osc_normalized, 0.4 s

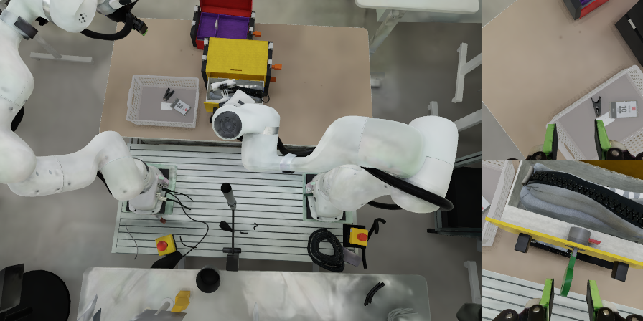R 207 22 216, 46 3 -89, 22 -97 8, 33. L 458 350 334, 21 -14 -97, -52 -85 1, 36. Camera -173 -29 1164, 22 1 -98, 4 -100 0

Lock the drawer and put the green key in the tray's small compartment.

[-0.062, 0.001, -0.045, 0.073, -0.073, -0.195, 0.23, 0.000, 0.000, 0.000, 0.000, 0.000, 0.000, 0.12]
